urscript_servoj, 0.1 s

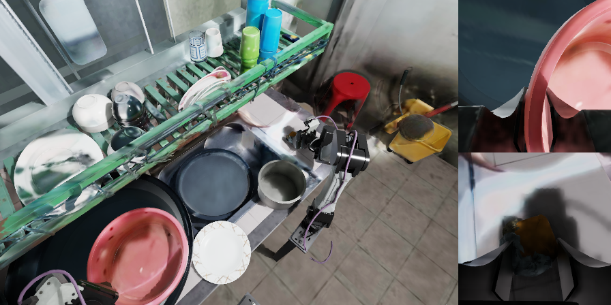R joints -61 110 40 45 -41 -14, 299 -542 26, 91 -26 -33, -30 -95 -7, 48. L joints 40 88 99 -63 34 17, 322 392 285, 75 -9 -66, 10 -97 24, 19. Camera 72 188 966, 37 -39 -84, -73 -68 0
servoj([-1.0580, 1.9283, 0.6897, 0.7807, -0.7143, -0.2358]) # right
rq_move(115) # right
servoj([0.7043, 1.5407, 1.7239, -1.0973, 0.5879, 0.2992]) # left
rq_move(198) # left

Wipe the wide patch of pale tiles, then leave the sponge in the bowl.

servoj([-0.9399, 2.0141, 0.7640, 0.7434, -0.4624, -0.1482]) # right
rq_move(242) # right
rq_move(255) # left
